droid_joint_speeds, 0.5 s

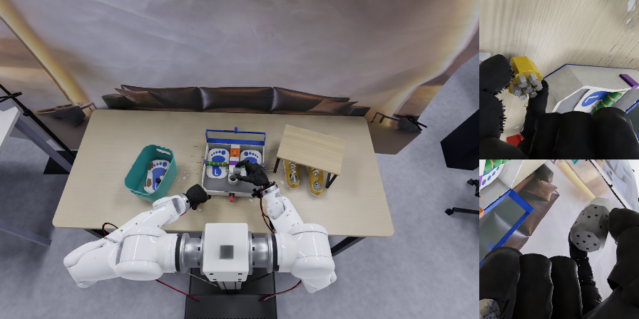R joints -98 -71 69 -89 -29 -33 -17, 409 -32 191, 4 100 8, -100 4 -2, 27, tips -43 -127 196, -22 -158 195, -42 -128 96, -29 -131 86, -8 -124 84. L joints 94 -34 -49 -113 87 -9 -7, 327 149 40, -2 -3 -100, 82 -58 0, 28, tips -16 134 200, -11 166 186, -28 134 93, -16 135 89, 2 128 78. Camera -147 -24 1279, 49 -2 -87, -2 -100 1

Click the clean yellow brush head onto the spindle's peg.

[0.00, 0.00, 0.00, 0.00, 0.00, 0.00, 0.00, 1.00, 0.000, 0.000, 0.000, 0.000, 0.000, 0.000, 0.000, 0.000, 0.000, 0.000, 0.000, 0.000, 0.000, 0.000, 0.000, 0.04, 0.03, -0.25, 0.04, -0.67, -0.07, 0.23, 1.00, 0.000, 0.000, 0.000, 0.000, 0.000, 0.000, 0.000, 0.000, 0.000, 0.000, 0.000, 0.000, 0.000, 0.000, 0.000]
